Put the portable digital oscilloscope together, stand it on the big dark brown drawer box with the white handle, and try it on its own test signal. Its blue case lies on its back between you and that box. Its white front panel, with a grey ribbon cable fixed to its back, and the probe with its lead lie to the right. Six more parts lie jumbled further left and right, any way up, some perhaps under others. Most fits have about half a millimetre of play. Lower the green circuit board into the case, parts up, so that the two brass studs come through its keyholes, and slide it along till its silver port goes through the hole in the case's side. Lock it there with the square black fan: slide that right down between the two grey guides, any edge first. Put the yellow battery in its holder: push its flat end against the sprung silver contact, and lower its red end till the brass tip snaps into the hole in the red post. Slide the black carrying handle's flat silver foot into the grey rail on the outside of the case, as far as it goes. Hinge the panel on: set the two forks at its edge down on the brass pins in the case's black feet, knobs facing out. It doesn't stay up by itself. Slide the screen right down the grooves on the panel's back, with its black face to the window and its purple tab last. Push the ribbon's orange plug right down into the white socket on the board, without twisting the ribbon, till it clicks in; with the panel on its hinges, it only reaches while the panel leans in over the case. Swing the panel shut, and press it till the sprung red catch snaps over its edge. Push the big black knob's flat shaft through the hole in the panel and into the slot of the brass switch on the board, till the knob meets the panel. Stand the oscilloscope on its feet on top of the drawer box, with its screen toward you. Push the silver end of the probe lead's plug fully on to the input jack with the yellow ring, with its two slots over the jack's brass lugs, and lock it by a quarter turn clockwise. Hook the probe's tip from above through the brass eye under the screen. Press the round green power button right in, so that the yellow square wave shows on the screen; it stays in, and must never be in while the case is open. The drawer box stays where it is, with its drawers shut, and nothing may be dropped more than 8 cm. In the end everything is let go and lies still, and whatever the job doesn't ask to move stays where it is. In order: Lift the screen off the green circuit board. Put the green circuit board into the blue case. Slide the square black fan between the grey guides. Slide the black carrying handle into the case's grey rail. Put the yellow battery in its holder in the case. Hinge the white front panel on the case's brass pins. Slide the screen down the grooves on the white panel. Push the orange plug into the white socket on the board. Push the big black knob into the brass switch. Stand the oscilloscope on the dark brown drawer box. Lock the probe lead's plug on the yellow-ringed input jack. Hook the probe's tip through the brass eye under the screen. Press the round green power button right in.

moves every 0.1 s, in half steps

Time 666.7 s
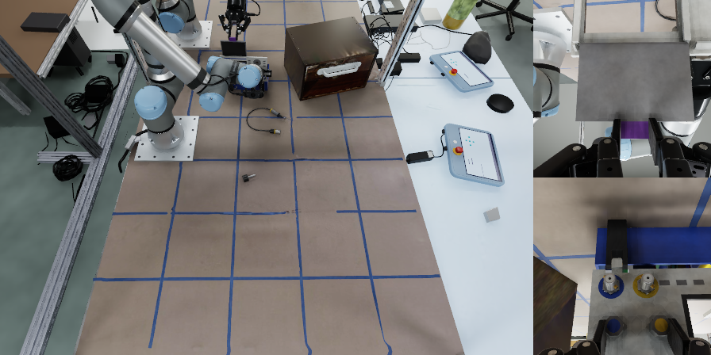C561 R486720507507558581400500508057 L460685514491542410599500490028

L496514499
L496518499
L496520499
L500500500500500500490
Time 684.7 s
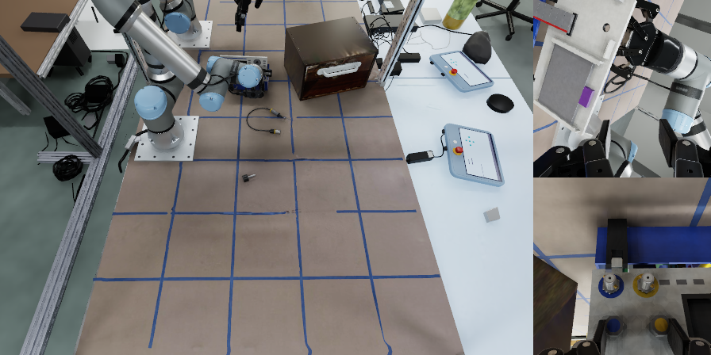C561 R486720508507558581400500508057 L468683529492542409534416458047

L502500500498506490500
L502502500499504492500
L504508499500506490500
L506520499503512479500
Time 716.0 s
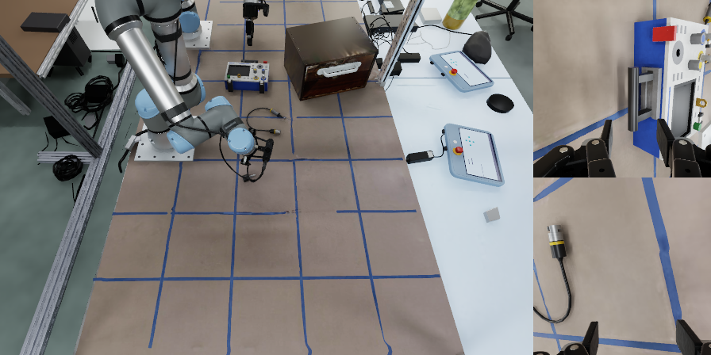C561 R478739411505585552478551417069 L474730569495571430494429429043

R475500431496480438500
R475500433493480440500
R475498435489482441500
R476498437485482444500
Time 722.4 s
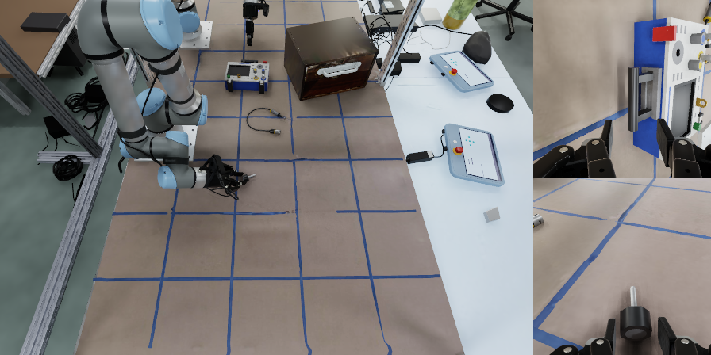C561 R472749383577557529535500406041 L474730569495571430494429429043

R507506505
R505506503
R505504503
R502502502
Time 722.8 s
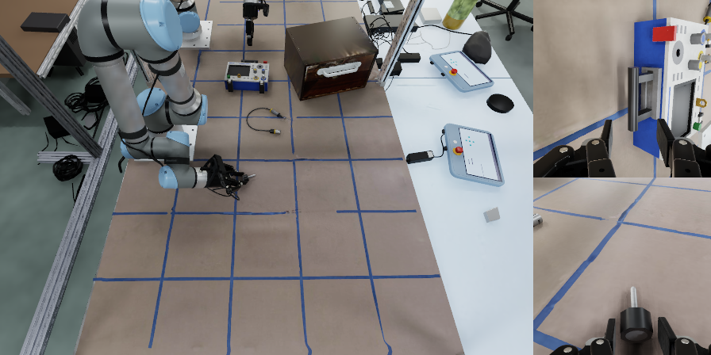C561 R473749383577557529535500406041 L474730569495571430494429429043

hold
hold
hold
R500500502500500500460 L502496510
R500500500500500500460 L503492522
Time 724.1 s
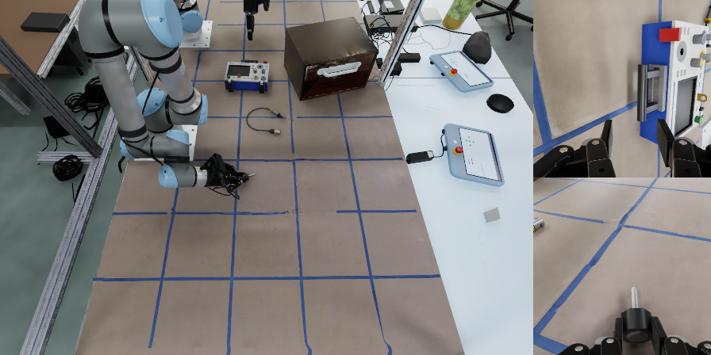C561 R473747384577557529535501406028 L475728577495571430494429429043

R501456504497502507490 L503490532
R501456508498504511490 L505490530
R500456514497508517490 L504490528
R501458520497510519490 L504490528
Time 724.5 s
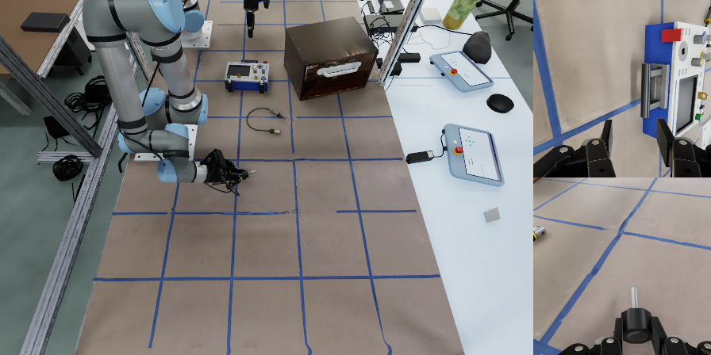C561 R473742384575560527533501406028 L475727581495571430494429429043

R501458520497510521490 L504490526
R500460522496512523490 L502490528
R500460524496512525490 L502490528
R500460526496512527490 L503490530
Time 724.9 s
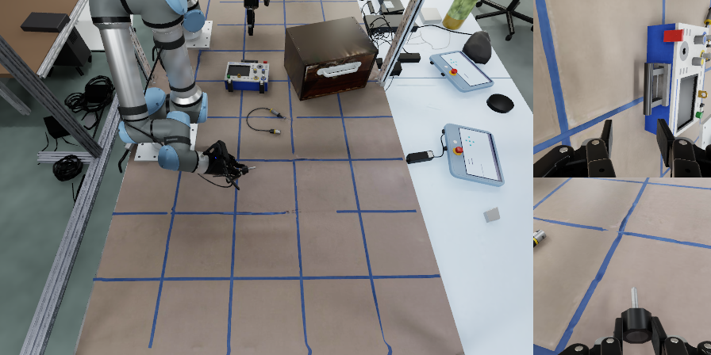C561 R473737387570567523529503404028 L476725584495571430494429429043

R500462526496514527490 L503490530
R501470520495512521490 L504492526
R501470520495512521490 L504492526
R500468522496512523490 L504492526
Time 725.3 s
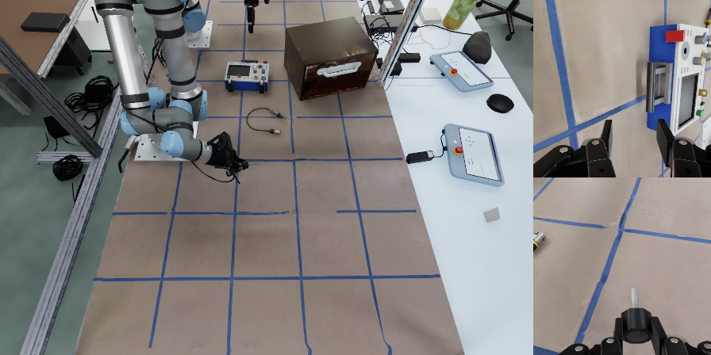C561 R473733390564574519523504403028 L476724587495571430494429429043

R500466524496512525490 L504490528
R500462524496512527490 L503490530
R501468520495510521490 L502492524
R501470518495510521490 L503494518
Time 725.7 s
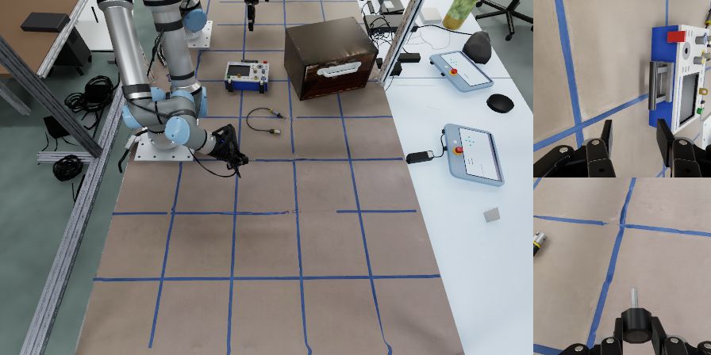C561 R473729393557581515518505402028 L476723590495571430494429429043

R501470518495510519490 L502496512
R501472518497510519490 L501498506
R499472518497510519490 L501498504
R499474516497510519490
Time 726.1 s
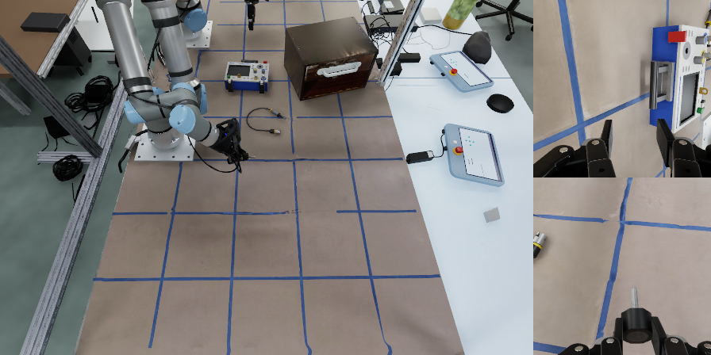C561 R474726395551585512514505401028 L476723591495571430494429429043

R500474514497510517490
R500478512496508515490
R500480510498506512490
R500482510498506511490
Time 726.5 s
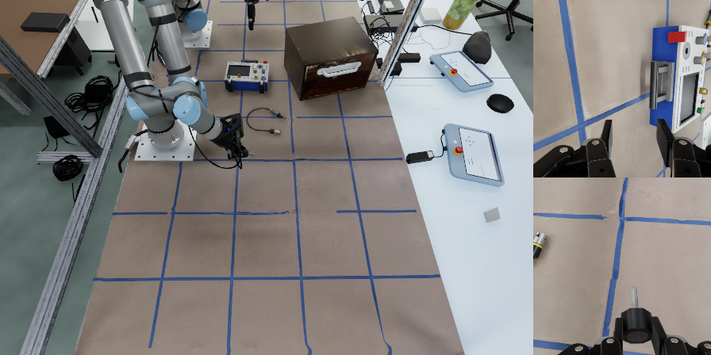C561 R474723397546588509510505401028 L476723591495571430494429429043

R499484508498506511490
R499484508498506511490
R499486508498504511490
R499486506497504509490
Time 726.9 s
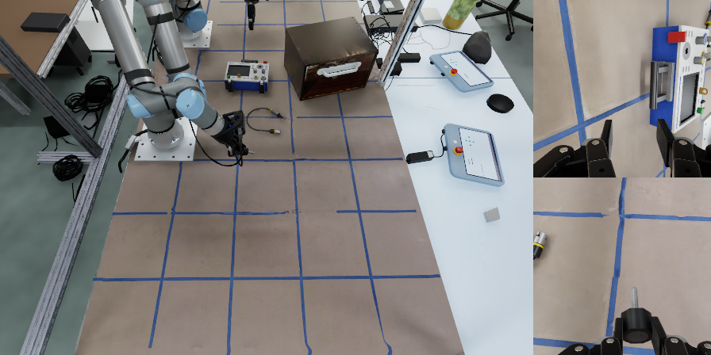C561 R474722398542590507508505400028 L476723591495571430494429429043

R501488506499504508490
R501488506499504506490
R501490506499504506490
R501490504499502506490
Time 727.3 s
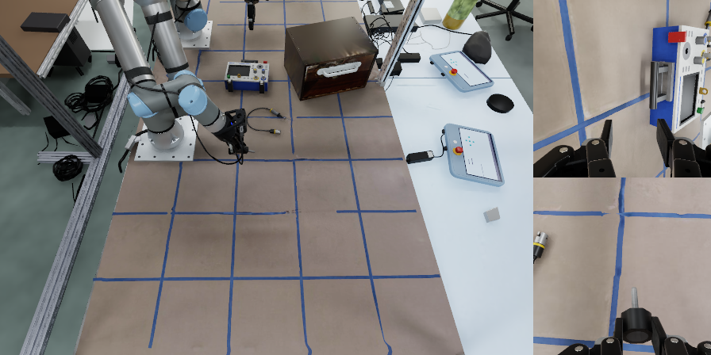C561 R474720399540592507506505400028 L476723591495571430494429429043

R499490504499502504490
R499492504499502504490
R499492504499502504490
R501492504499502504490
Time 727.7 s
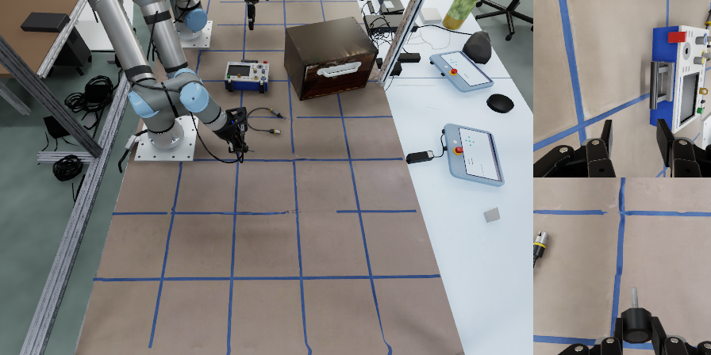C561 R474719399538592506505504400028 L476723591495571430494429429043

R500492502499502504490
R500492502499502504490
R500492502499504506490
R499492504499504506490
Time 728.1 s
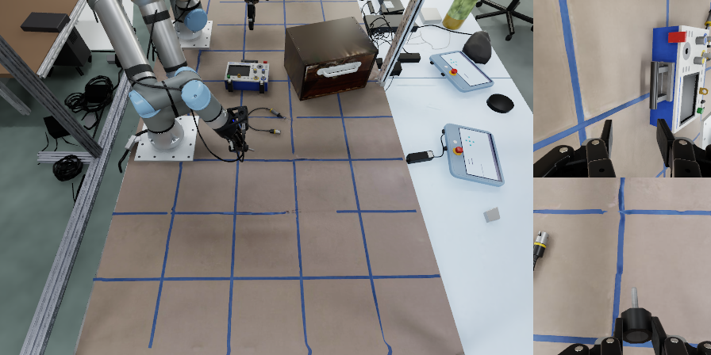C561 R474719400536593505504504400028 L476723591495571430494429429043

R499492504499502504490
R498494502
R500496500
hold
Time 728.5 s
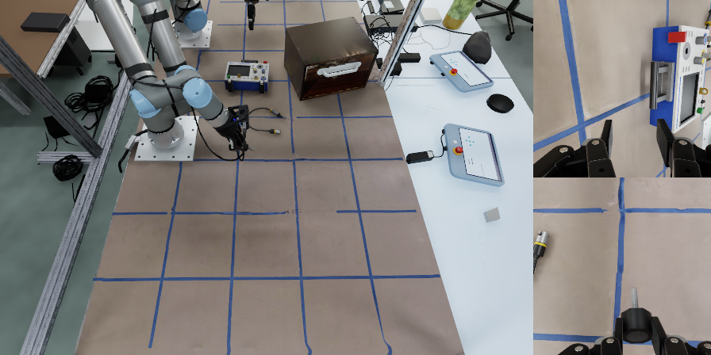C561 R474718400535594505504504400028 L476723591495571430494429429043

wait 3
R502498502
R507496509501496504490
R515494520501490508490
R526490534502484514490
R536488551505476519490
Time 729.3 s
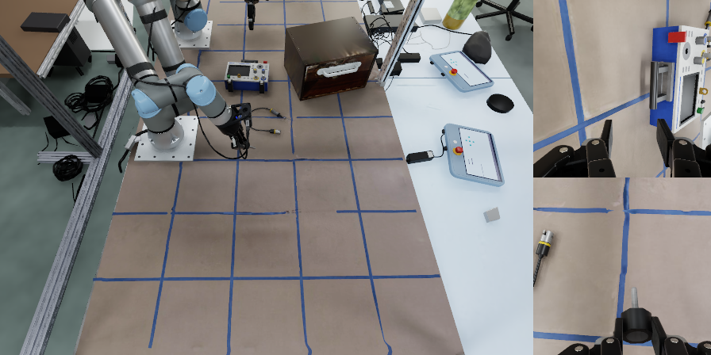C561 R475717402532594506507504400028 L476723591495571430494429429043

R548486569504468526490
R558484586505460530490
R565484605502454536490
R574482624498448539490
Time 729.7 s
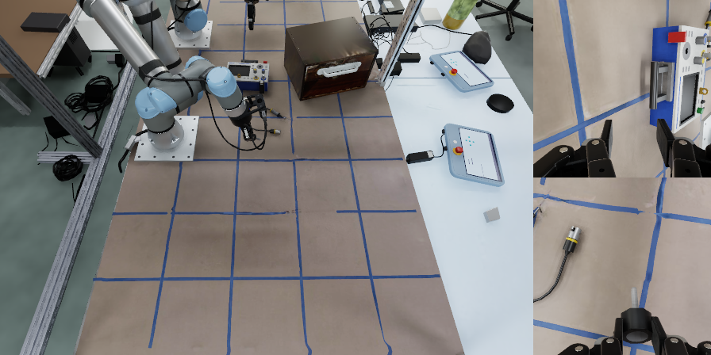C561 R482715412519597512521508403028 L476723591495571430494429429043

R580482643495442543490
R583484663489436544490
R582486683485432545490
R579488702479428546490
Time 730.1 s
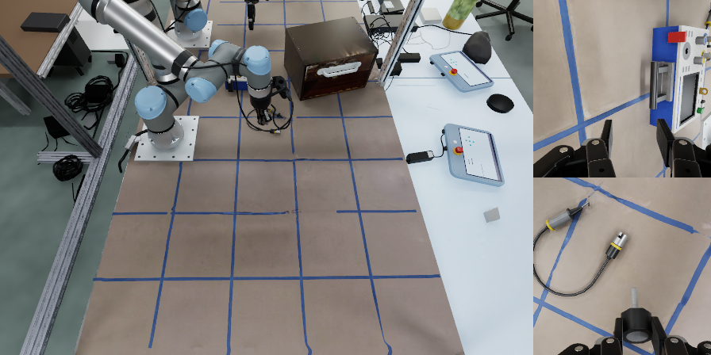C561 R492713430498599511544510411028 L476723591495571430494429429043

R572490723473426545490
R563492741468422542490
R549496757463420536490
R532498701470438525490
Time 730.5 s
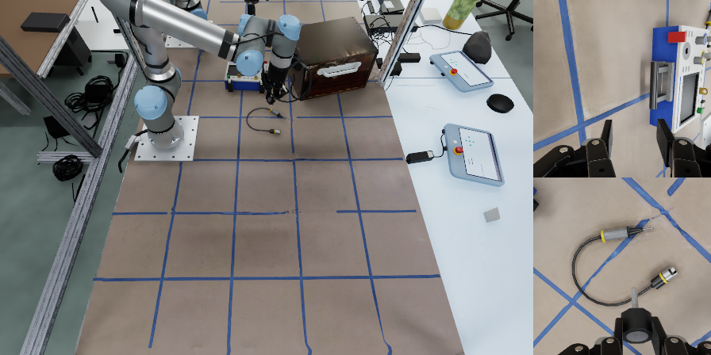C561 R500711457480598495568510427028 L476723591495571430494429429043

R518502712469438521490
R503504720466438518490
R490506743462434516490
R475508759459430513490
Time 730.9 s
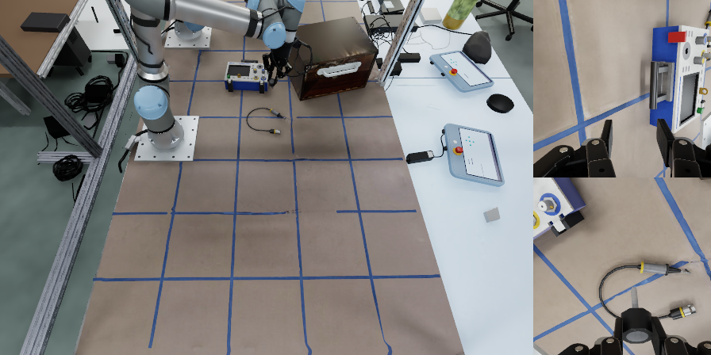C561 R502712484476594476584508446028 L476723591495571430494429429043

R474506703469446509490
R461508699470446505490
R452508692470448503490
R440510694470448501490
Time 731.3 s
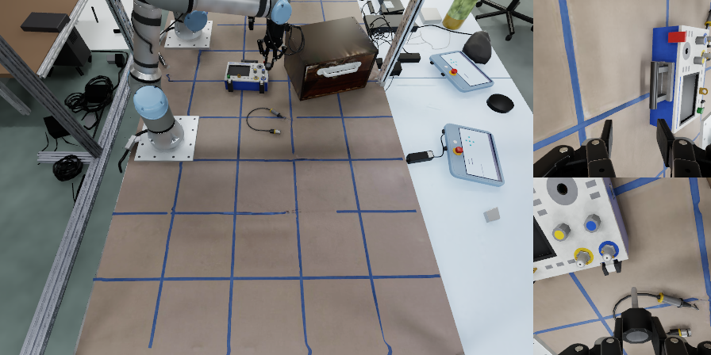C561 R498712509481589458594504467028 L476723591495571430494429429043

R435512689472450500490
R434512669475454498490
R439510637480462499490
R453508601486472498490
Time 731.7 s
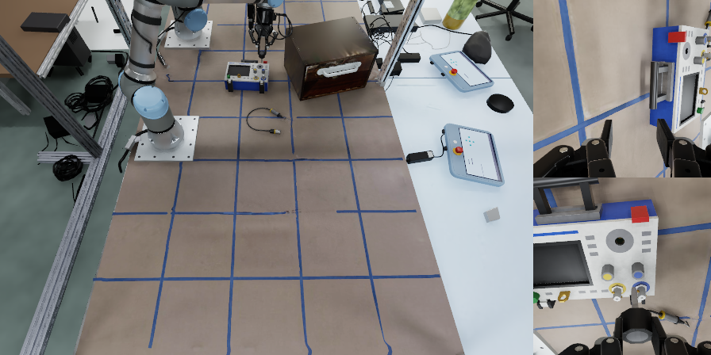C561 R490713530491584446599501486028 L476723591495571430494429429043

R468506564490482500490
R481506535494490499490
R489504518
R495504509
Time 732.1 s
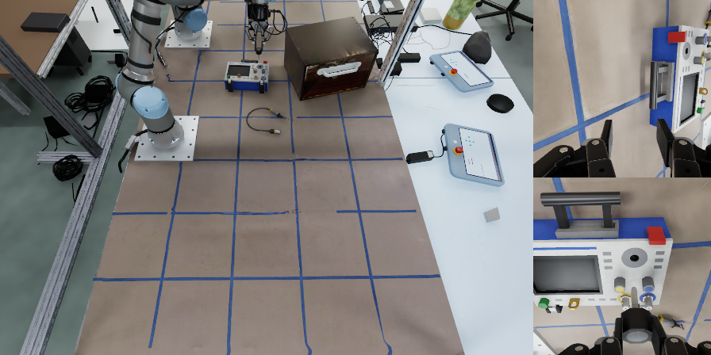C561 R487713536495582443600500491028 L476723591495571430494429429043

R496504503
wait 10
R502502502
R502504502
R502508502
R502512502
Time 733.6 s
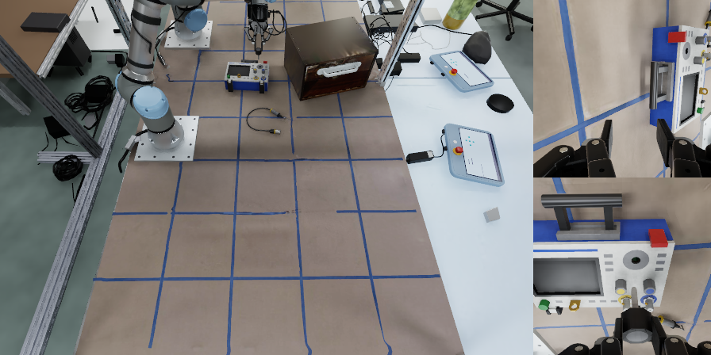C561 R487714536495582443600500492028 L476723591495571430494429429043

R502514500
R502514500
R502516500
R502516500
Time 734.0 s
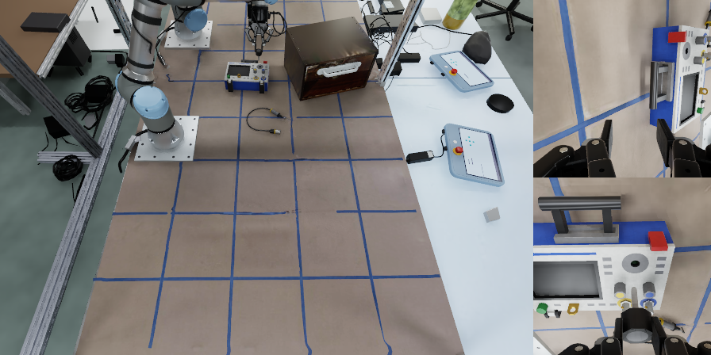C561 R487716536495582443600500491028 L476723591495571430494429429043

R502516500
R502516500
R502514500
R502514500
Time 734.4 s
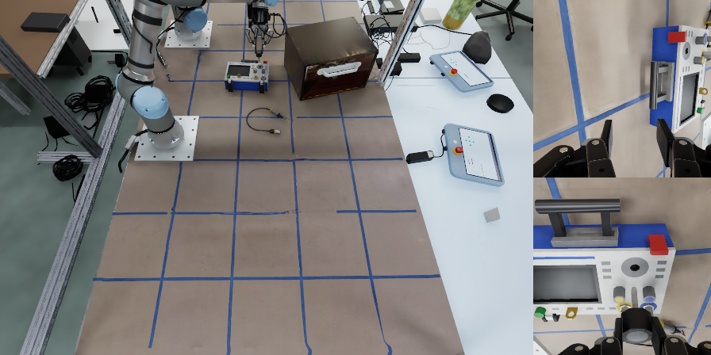C561 R488718536495582443600500491028 L476723591495571430494429429043

R502514500
R502516500
R502516500
R502516500
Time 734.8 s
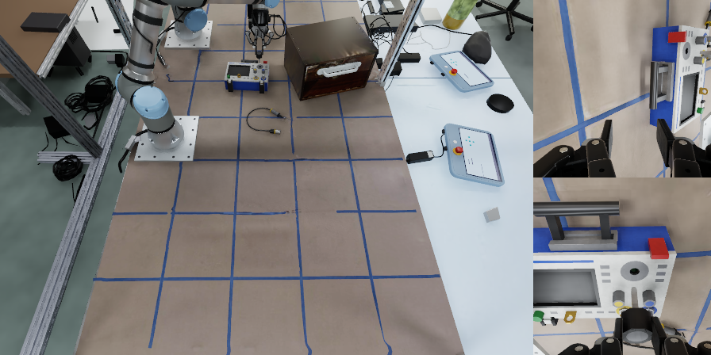C561 R488720536495582443600500491028 L476723591495571430494429429043

R502516500
R502514500
R502514500
R502514500500502500490
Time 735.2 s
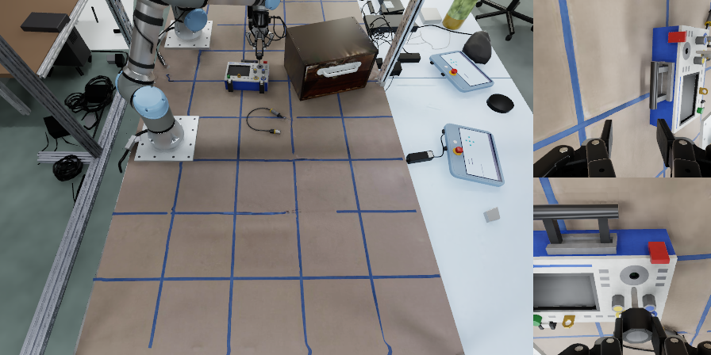C561 R488721536495582443600500491028 L476723591495571430494429429043

R502514500
R502516500
R502516500
R502516500
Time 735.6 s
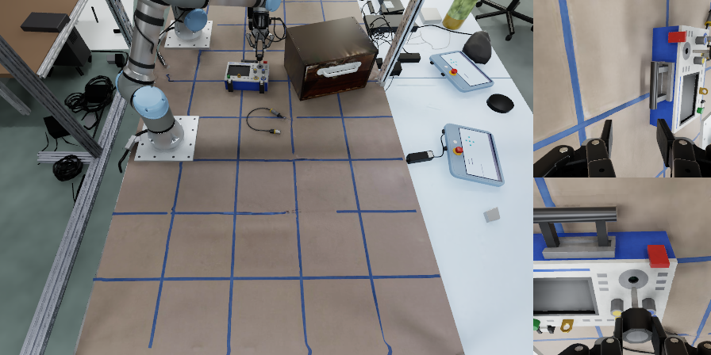C561 R488723536495582443600500491028 L476723591495571430494429429043

R502514500
R500512500
R500510500
R500510500
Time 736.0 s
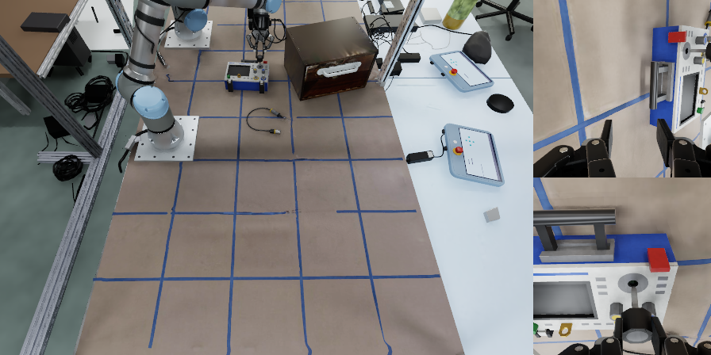C561 R488724536495582443600500491028 L476723591495571430494429429043

R500510500
R500510500
R500510500
R500510500
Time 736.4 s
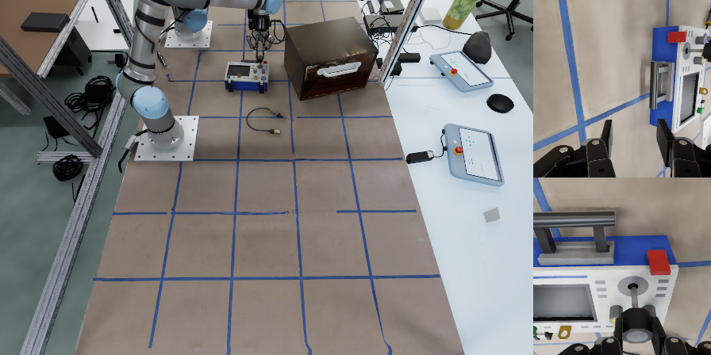C561 R488725536495582443600500491028 L476723591495571430494429429043

R500508500
R500508500
R500510500
R498514500
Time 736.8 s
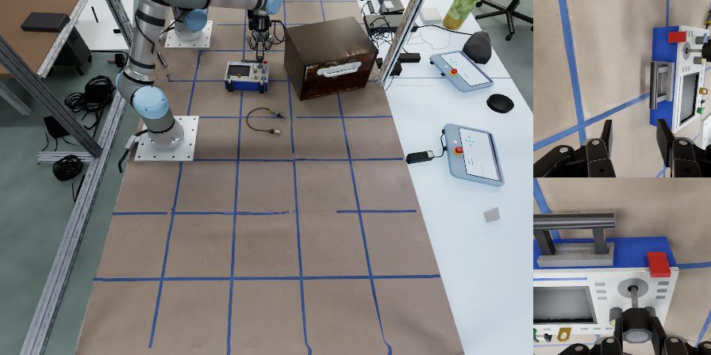C561 R489726536495582443600500491028 L476723591495571430494429429043

R498516500
R498516500
R500514500
R500514500
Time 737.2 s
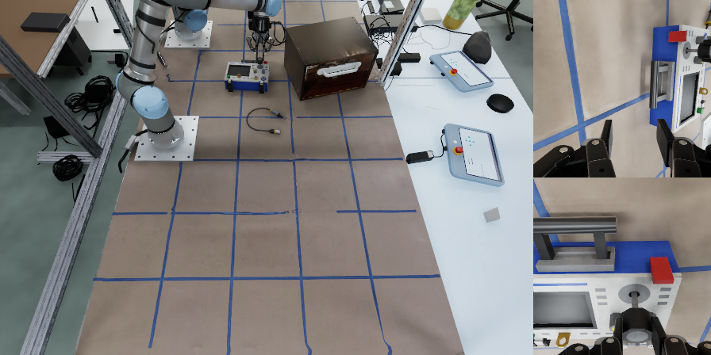C561 R489728536495582443600500491028 L476723591495571430494429429043

R500514500
R500514500
R500512500
R500512500
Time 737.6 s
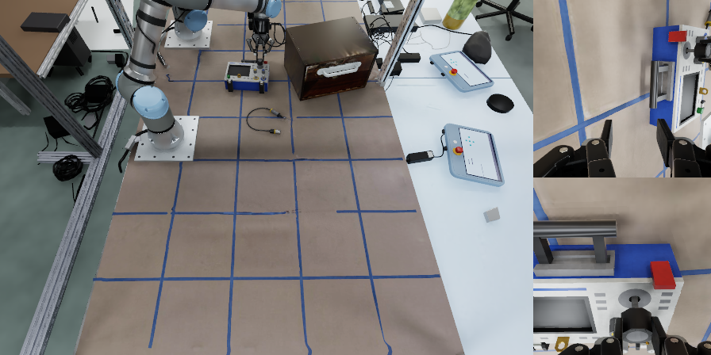C561 R489729536495582443600500491028 L476723591495571430494429429043

R500512498
R500510498
R500510498
R500510500
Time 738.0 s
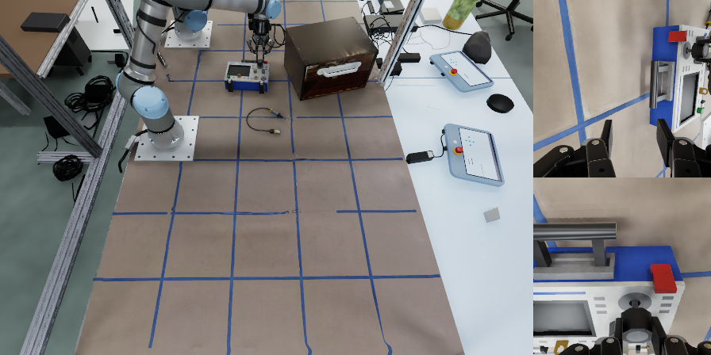C561 R489730536495582443600500490028 L476723591495571430494429429043

R500510500
R500510500
R500510500
R500508500
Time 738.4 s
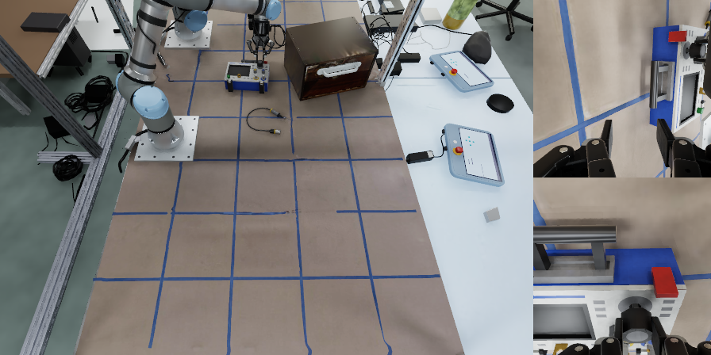C561 R489732536495582443600500490028 L476723591495571430494429429043

R500508500
R500508500
R500508500
R500510500
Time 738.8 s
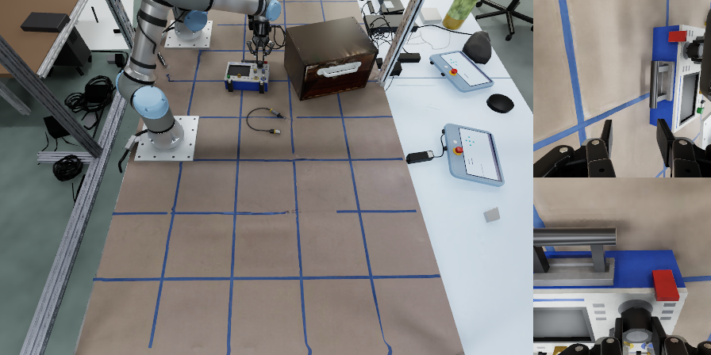C561 R489732536495582443600500490028 L476723591495571430494429429043

R500510498
R500510498
R500510498
R500508500
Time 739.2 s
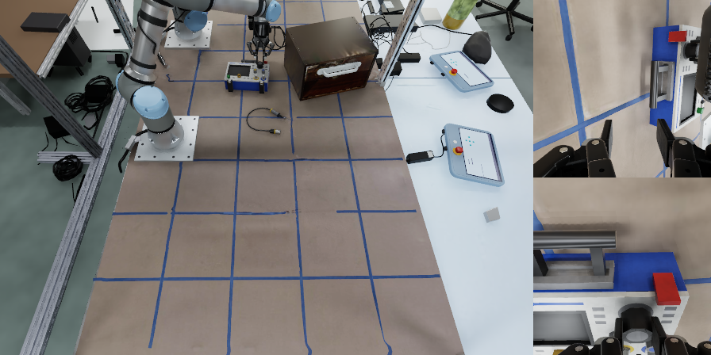C561 R489733536495582443600500490028 L476723591495571430494429429043

R500506500
R500506500
hold
hold
hold
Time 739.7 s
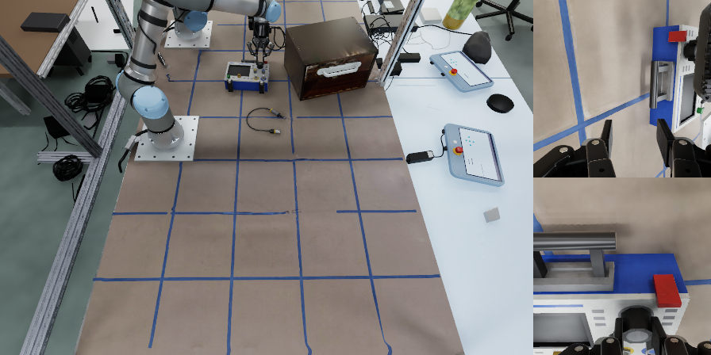C561 R489734536495582443600500490028 L476723591495571430494429429043

R500502500500500500514
R500502500500500500512
R500502500500500500512
R500502500500500500512
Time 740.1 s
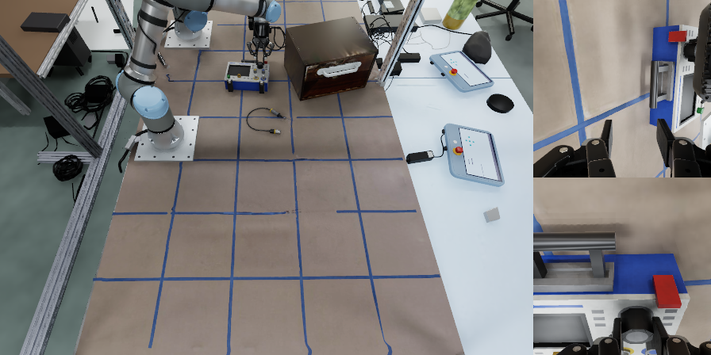C561 R489734536495582443600500490035 L476723591495571430494429429043

R500478498500500500509
R500452500
R501410482
R505374465
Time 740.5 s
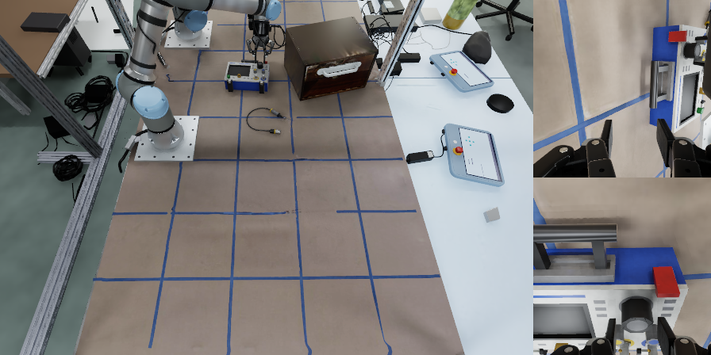C561 R488730535494582443600500490040 L476723591495571430494429429043

R507352440
R507342420
R507376432
R506374422
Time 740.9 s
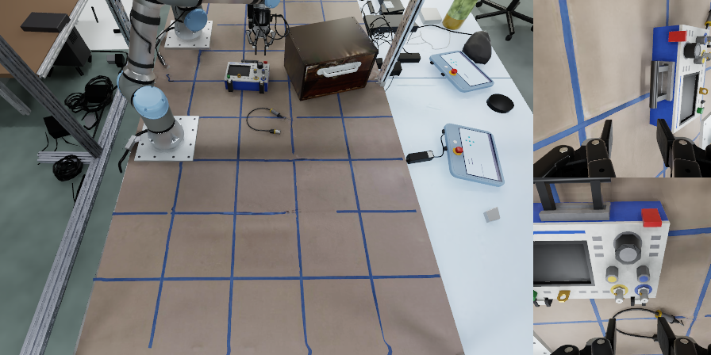C561 R489713528494582443600500490040 L476723591495571430494429429043

R505372416
R507360406
R508350397
R505382418
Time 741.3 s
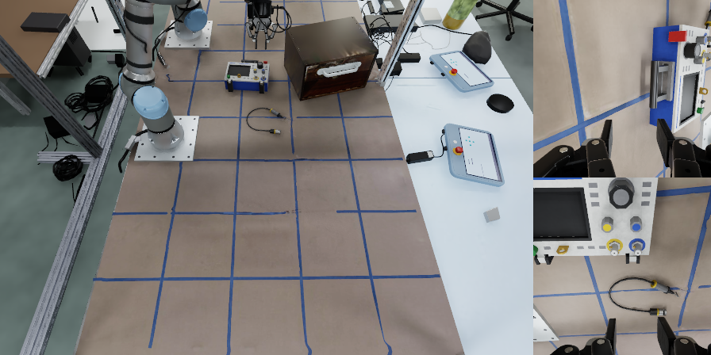C561 R490698517494582443600500490040 L476723591495571430494429429043

R503416443
R501448467
R501472484
R501484492
